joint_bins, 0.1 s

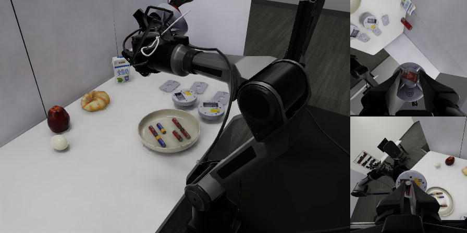R joints 32 88 -95 51 60 -18, 258 31 432, 15 90 -41, 72 -38 -57, 13. L joints -9 62 -50 -84 53 -41, 259 92 377, 45 -88 -17, 69 22 70, 43. Camera -159 683 651, 43 -67 -60, -84 -54 -1

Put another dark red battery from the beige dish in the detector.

128 128 129 128 128 128 0 128 128 128 128 128 128 51
